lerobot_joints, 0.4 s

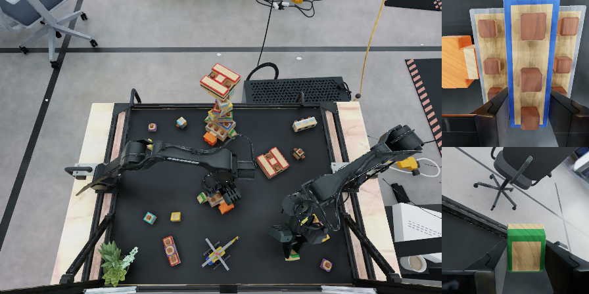R joints 28 81 39 2 -42 -68, -264 -198 133, -86 20 -48, -11 83 55, 31. L joints -2 131 111 -70 -1 148, -15 12 50, 1 0 -100, 87 49 0, 31. Camera -295 17 1010, 41 0 -91, 0 -100 0
{"right_j1.pos": 28.0, "right_j2.pos": 81.4, "right_j3.pos": 39.3, "right_j4.pos": 2.0, "right_j5.pos": -42.2, "right_j6.pos": -67.8, "right_grip.pos": 39, "left_j1.pos": -1.6, "left_j2.pos": 131.3, "left_j3.pos": 111.2, "left_j4.pos": -69.7, "left_j5.pos": -0.7, "left_j6.pos": 148.3, "left_grip.pos": 39}

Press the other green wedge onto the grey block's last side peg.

{"right_j1.pos": 14.8, "right_j2.pos": 82.2, "right_j3.pos": 33.9, "right_j4.pos": 3.4, "right_j5.pos": -40.9, "right_j6.pos": -56.5, "right_grip.pos": 1, "left_j1.pos": -1.6, "left_j2.pos": 131.3, "left_j3.pos": 111.2, "left_j4.pos": -69.7, "left_j5.pos": -0.7, "left_j6.pos": 148.3, "left_grip.pos": 0}
